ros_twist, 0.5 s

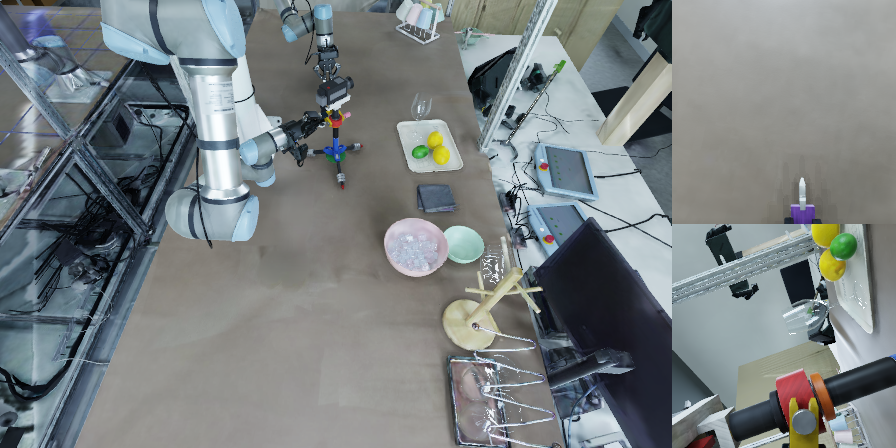R 338 -127 220, 76 64 1, -22 27 -94, 18. L 318 348 42, 8 -27 -96, -97 -24 -1, 15. Camera 439 -1150 1009, -3 58 -82, 100 6 0

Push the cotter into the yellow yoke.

right_twist: {linear: {x: 0.000, y: 0.000, z: 0.000}, angular: {x: 0.00, y: 0.00, z: 0.00}}
right_gripper: {position: 0.000}
left_twist: {linear: {x: 0.040, y: -0.208, z: 0.107}, angular: {x: -0.22, y: -0.68, z: -0.56}}
left_gripper: {position: 0.000}
